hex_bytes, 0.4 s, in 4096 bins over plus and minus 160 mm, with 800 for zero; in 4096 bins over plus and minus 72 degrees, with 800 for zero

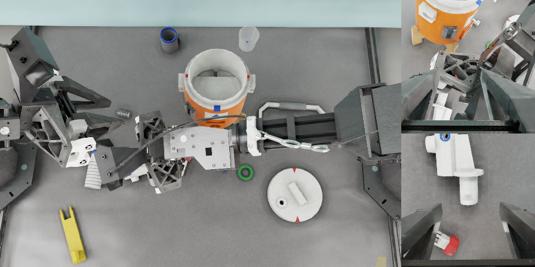R -104 736 167, -32 94 13, -28 -23 93, 50. L -139 515 184, 73 61 29, 52 -24 -82, 37. Camera 810, 0 96 28, 100 0 0

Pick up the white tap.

8007FE8068008008003A68008008008008008006D7
